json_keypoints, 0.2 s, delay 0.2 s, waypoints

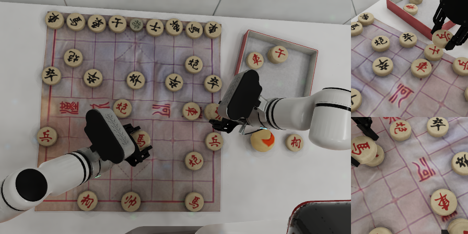R 301 9 71, 17 31 -93, 88 -48 0, 45. L 236 198 81, 31 -49 -81, -85 -52 -1, 45. Camera 153 209 870, 17 -11 -98, -1 -99 11
{"right": {"points": [279.8, -29.0, 183.1, 272.2, 24.3, 71.1, 328.9, -7.0, 71.1]}, "left": {"points": [198.3, 256.7, 178.5, 208.1, 180.9, 80.5, 263.4, 214.8, 81.2]}}

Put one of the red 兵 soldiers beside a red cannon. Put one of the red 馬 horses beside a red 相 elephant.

{"right": {"points": [257.0, 11.6, 176.3, 251.2, 63.3, 64.4, 302.6, 36.6, 64.3]}, "left": {"points": [153.6, 312.6, 170.3, 164.7, 237.7, 72.8, 214.5, 268.1, 72.5]}}
